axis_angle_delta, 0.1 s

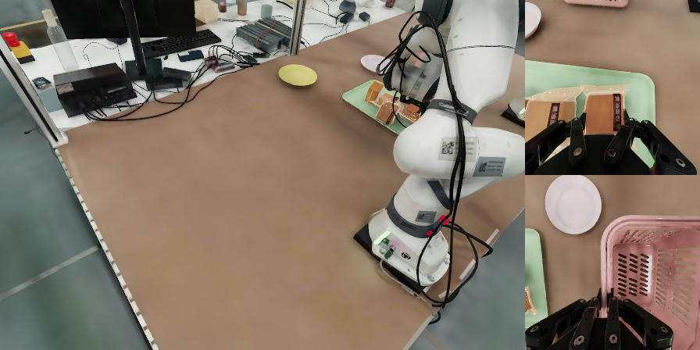R 401 -408 140, 0 1 -100, 1 -100 -1, 18. L 297 -58 30, 6 -41 -91, -99 -15 0, 68. Camera -61 1135 766, 47 -46 -76, -63 -77 8

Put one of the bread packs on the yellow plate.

right position: -0.3 0.0 0.0; rotation: -0.46 0.89 -0.03 0.4; gripper: 5.0
left rotation: 0.27 0.96 0.01 0.1; gripper: 6.7
